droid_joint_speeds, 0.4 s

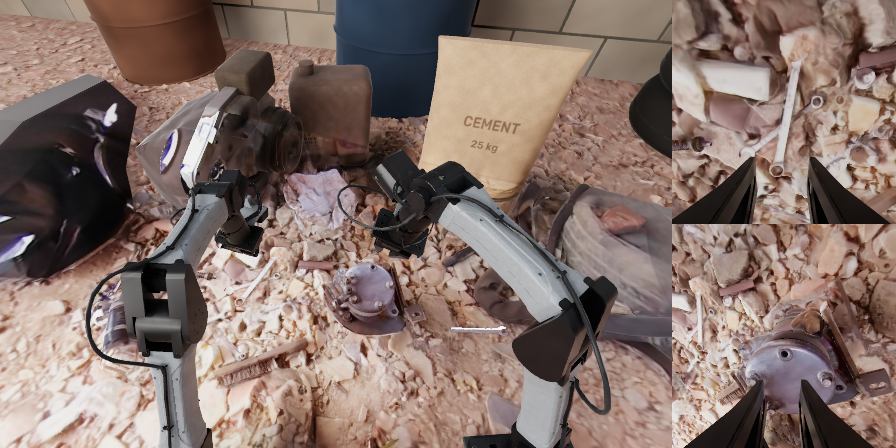R joints 32 112 120 -80 -4 55, 354 -71 275, 22 23 -95, -34 -89 -30, 26. L joints -6 126 114 -69 1 14, 463 256 147, 16 -3 -99, -35 -94 -3, 37. Camera -51 41 850, 64 -2 -77, -5 -100 -2

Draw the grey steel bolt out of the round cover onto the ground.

[0.29, 0.22, 0.14, 0.02, 0.03, 0.44, 0.73, -0.03, 0.50, 0.45, -0.08, 0.00, 0.15, 0.63]
